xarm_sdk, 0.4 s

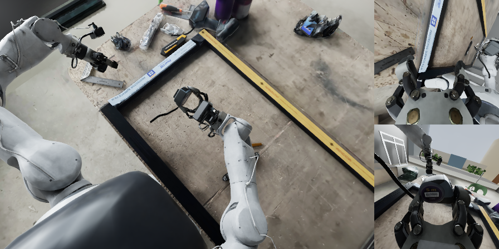R 427 247 225, -23 96 18, 94 17 28, 69. L 317 571 164, 45 -51 -73, 25 -71 66, 93. Camera 207 -10 945, 21 22 -95, 73 -68 0
right.set_servo_cartesian([426.9, 247.0, 224.7, 56.7, -70.4, -134.7])
right.set_gripper_position(490)
left.set_servo_cartesian([317.0, 571.4, 164.0, 138.1, -11.1, 29.3])
left.set_gripper_position(654)

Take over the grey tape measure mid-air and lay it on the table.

right.set_servo_cartesian([426.7, 247.2, 224.9, 56.8, -70.4, -134.7])
right.set_gripper_position(201)
left.set_servo_cartesian([337.4, 513.7, 177.3, 126.8, -11.5, 27.2])
left.set_gripper_position(656)
